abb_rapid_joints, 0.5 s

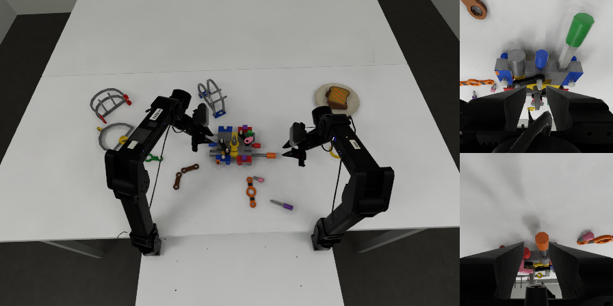R joints 0 92 70 -60 -37 -75, 304 -192 59, 10 62 -77, -98 19 2, 32. L joints -16 109 93 -62 36 69, 352 84 89, 0 -61 -79, 100 -1 1, 28. Camera -170 9 908, 49 0 -87, -3 -100 -2
T_ROB_R: MoveAbsJ [-0.4,92.4,69.9,-59.8,-37.1,-74.7], vmax, fine, tool0;
T_ROB_R: g_MoveTo 31.6;
T_ROB_L: MoveAbsJ [-15.8,109.0,93.3,-61.8,35.9,68.7], vmax, fine, tool0;
T_ROB_L: g_MoveTo 28.3;

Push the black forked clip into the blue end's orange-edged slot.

T_ROB_R: MoveAbsJ [-12.2,87.8,66.7,-60.6,-29.3,-65.7], vmax, fine, tool0;
T_ROB_R: g_MoveTo 31.8;
T_ROB_L: MoveAbsJ [-29.7,95.2,78.0,-40.0,20.5,31.1], vmax, fine, tool0;
T_ROB_L: g_MoveTo 25.5;
